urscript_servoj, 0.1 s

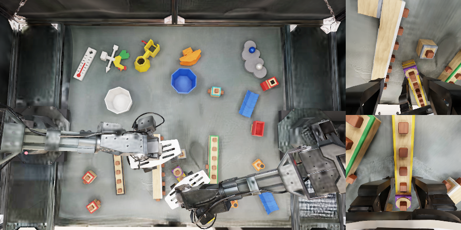R joints 21 30 0 -1 58 -104, -161 -37 16, 0 0 -100, -58 82 0, 31. L joints -4 12 16 -16 48 -103, -88 32 98, -24 -23 -94, 32 -93 15, 56. Camera -8 10 864, 10 -1 -100, 1 -100 1
servoj([0.3675, 0.5212, 0.0064, -0.0190, 1.0199, -1.8084]) # right
rq_move(125) # right
servoj([-0.0665, 0.2134, 0.2727, -0.2873, 0.8342, -1.7947]) # left
rq_move(20) # left

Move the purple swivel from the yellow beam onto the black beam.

servoj([0.3679, 0.5218, 0.0131, -0.0181, 1.0125, -1.8104]) # right
rq_move(182) # right
servoj([-0.0745, 0.3052, 0.1824, -0.3242, 0.8640, -1.9704]) # left
rq_move(22) # left
